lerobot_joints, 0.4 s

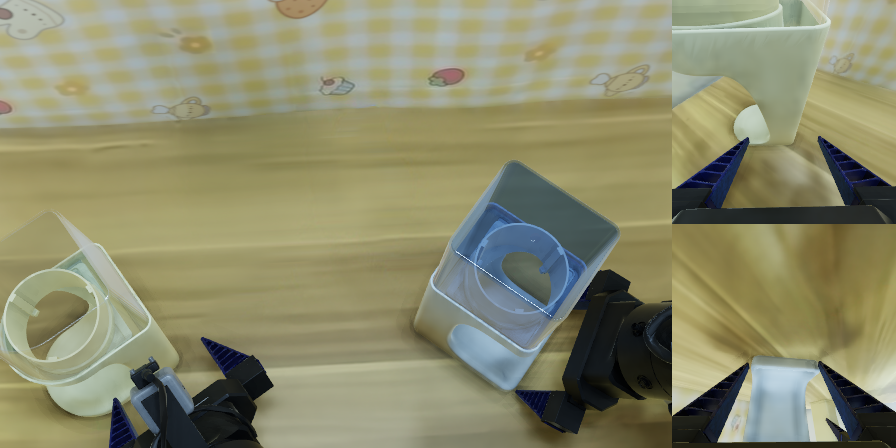R joints -7 -36 -1 -96 -59 76 33, 336 -267 17, 20 35 -92, -86 51 0, 102. L joints -12 11 -57 -104 -50 94 4, 349 131 69, 75 41 -52, 48 -88 0, 103. Camera 184 -25 1022, 30 -4 -95, -12 -99 0
{"right_j1.pos": -6.8, "right_j2.pos": -36.2, "right_j3.pos": -0.5, "right_j4.pos": -96.2, "right_j5.pos": -58.9, "right_j6.pos": 75.8, "right_j7.pos": 32.5, "right_grip.pos": 99, "left_j1.pos": -11.7, "left_j2.pos": 11.0, "left_j3.pos": -56.5, "left_j4.pos": -103.8, "left_j5.pos": -49.6, "left_j6.pos": 94.2, "left_j7.pos": 3.6, "left_grip.pos": 100}

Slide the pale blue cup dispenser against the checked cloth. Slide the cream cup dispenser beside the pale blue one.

{"right_j1.pos": -4.7, "right_j2.pos": -33.7, "right_j3.pos": 0.2, "right_j4.pos": -101.0, "right_j5.pos": -53.6, "right_j6.pos": 74.8, "right_j7.pos": 40.4, "right_grip.pos": 99, "left_j1.pos": -13.4, "left_j2.pos": 11.9, "left_j3.pos": -55.0, "left_j4.pos": -100.5, "left_j5.pos": -49.2, "left_j6.pos": 91.6, "left_j7.pos": 2.2, "left_grip.pos": 79}
